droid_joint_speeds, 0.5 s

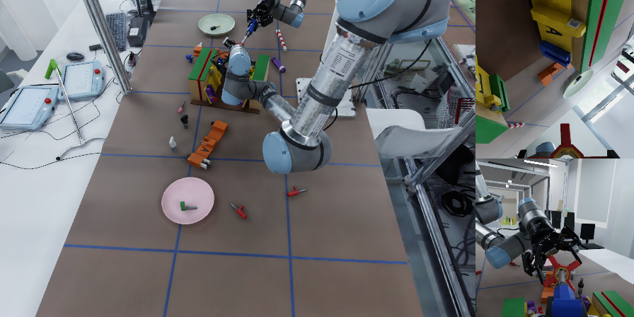R joints 23 -85 104 13 85 -348, 362 -153 282, 40 90 -15, 92 -40 4, 26. L joints -34 -125 -86 -173 -117 -152, 423 -23 254, 6 -90 -42, 77 -23 59, 83. Camera 377 1112 1026, 3 -58 -82, -100 -4 0

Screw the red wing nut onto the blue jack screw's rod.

[0.00, 0.03, -0.02, -0.01, 0.00, 0.00, 1.00, 0.00, 0.00, 0.00, 0.00, 0.00, 0.00, 0.50]
